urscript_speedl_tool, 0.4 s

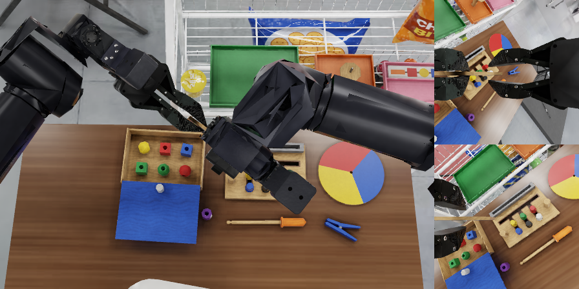R 21 860 272, -4 95 31, -60 22 -76, 28. L -31 851 309, 68 65 -35, -60 22 -77, 6. Camera 1070, 0 95 31, 100 0 0

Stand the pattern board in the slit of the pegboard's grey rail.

speedl(in_tool([0.000, -0.001, 0.003, 0.01, 0.00, -0.01]), a=5) # right
rq_move(255) # right
speedl(in_tool([0.000, 0.000, 0.000, 0.00, 0.00, 0.00]), a=5) # left
rq_move(255) # left
